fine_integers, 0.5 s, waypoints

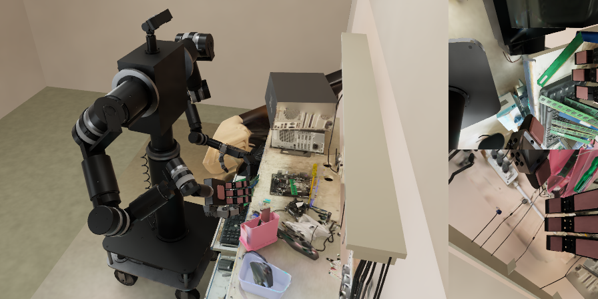R 536 -298 224, 63 -4 -77, 22 97 12, 43, tips -24 93 159, -32 134 162, -35 156 139, -33 175 112. L 312 210 -54, 23 -97 5, -82 -17 55, 97, tips -29 -95 161, 18 -195 197, 9 -221 173, 10 -239 143. Camera 864 -1477 1323, -28 78 -56, 94 34 0
53562,-29758,22382,3228,24357,569,4252,-2357,9269,15942,-3160,13417,16213,-3543,15616,13877,-3326,17493,11212,31190,21050,-5375,14928,-5933,9700,9671,-2890,-9477,16063,1791,-19524,19691,855,-22076,17330,1030,-23931,14260

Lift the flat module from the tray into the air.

53551,-29747,22377,3224,24345,574,4177,-2306,9296,15899,-3160,13417,16213,-3513,15676,13927,-3292,17564,11267,30662,20446,-5523,15462,-5006,10618,9630,-2867,-9465,16109,1850,-19520,19680,794,-22046,17315,1202,-23963,14257
